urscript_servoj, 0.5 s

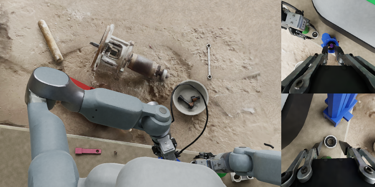R joints -19 32 -91 95 7 -6 -13, 119 -195 121, -11 39 -91, 96 26 -1, 59. L joints 8 -66 78 -104 6 19 54, 134 -59 257, -35 -24 -91, -51 86 -4, 18. Camera 100 44 1551, 21 3 -98, 14 -99 0
servoj([-0.3306, 0.5670, -1.5838, 1.6589, 0.1237, -0.1047, -0.2348]) # right
rq_move(106) # right
servoj([0.1342, -1.1440, 1.3667, -1.8117, 0.0963, 0.3259, 0.9469]) # left
rq_move(209) # left

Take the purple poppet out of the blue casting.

servoj([-0.2824, 0.4941, -1.5888, 1.7296, 0.1089, -0.1068, -0.2712]) # right
rq_move(103) # right
servoj([0.1069, -1.1351, 1.3566, -1.8615, 0.0795, 0.3552, 0.9695]) # left
rq_move(255) # left
